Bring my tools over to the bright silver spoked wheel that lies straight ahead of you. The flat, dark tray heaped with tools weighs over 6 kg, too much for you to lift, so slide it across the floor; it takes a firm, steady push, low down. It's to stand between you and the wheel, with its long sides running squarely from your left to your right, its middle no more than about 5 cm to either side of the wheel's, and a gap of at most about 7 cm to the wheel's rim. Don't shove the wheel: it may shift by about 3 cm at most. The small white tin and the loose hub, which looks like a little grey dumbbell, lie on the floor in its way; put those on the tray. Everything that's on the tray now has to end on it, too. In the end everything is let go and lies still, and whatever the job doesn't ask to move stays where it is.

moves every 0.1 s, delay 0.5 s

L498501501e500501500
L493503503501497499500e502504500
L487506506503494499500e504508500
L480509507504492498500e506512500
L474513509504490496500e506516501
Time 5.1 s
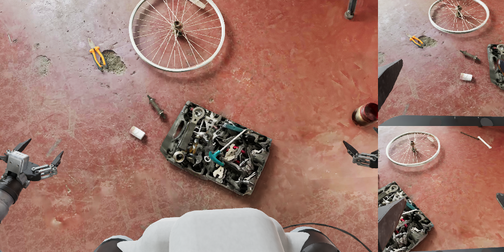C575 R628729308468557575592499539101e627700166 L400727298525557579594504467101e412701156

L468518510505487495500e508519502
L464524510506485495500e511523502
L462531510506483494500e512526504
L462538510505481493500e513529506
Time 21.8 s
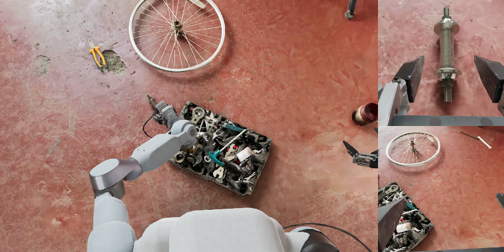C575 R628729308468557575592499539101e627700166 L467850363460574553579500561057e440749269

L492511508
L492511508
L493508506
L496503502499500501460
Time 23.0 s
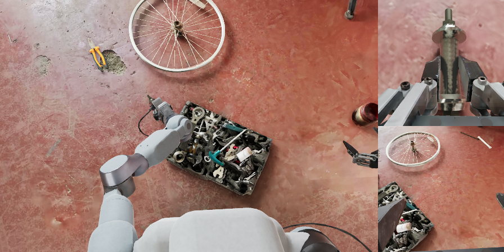C575 R628729308468557575592499539101e627700166 L462859369459575553579501561020e448749271

L508467498e476490504
L518459494e476489505
L524456493
L524456492
L517466496
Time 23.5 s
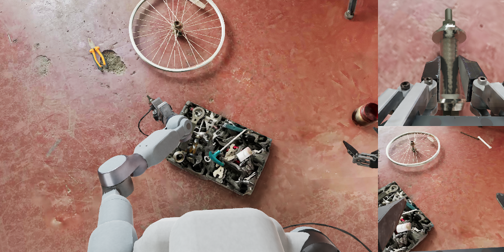C575 R628729308468557575592499539101e627700166 L461857368459575552579501561020e445749271

L512477499
L504489499
L500495501
L498497502
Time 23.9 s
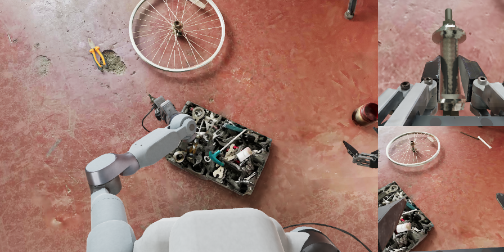C575 R628729308468557575592499539101e627700166 L466842364458575551579502562020e437746272

L498498502
L498498502
L499499501
L499499501
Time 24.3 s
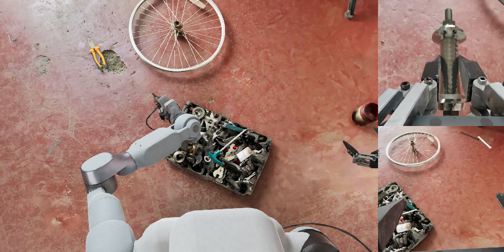C575 R628729308468557575592499539101e627700166 L471834363459575552579500561020e435744273

L499499501
hold
hold
hold
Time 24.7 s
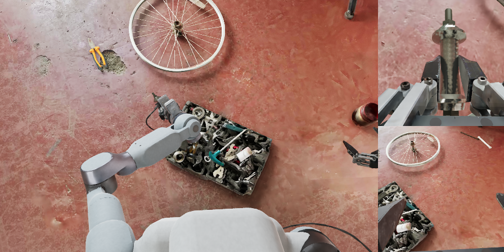C575 R628729308468557575592499539101e627700166 L470834363459575553579500561020e434744273

L503497503501504500490e497498500
L515491511504513501490e491494502
L532484517508524503490e486489505
L551482512509534503490e482484507
L563487495506542503490e477480507
L568494472503546504490e474477506
L567503446500546503490e474476505
L559513423496544503490e476476504
L542518410492540503490e477478502
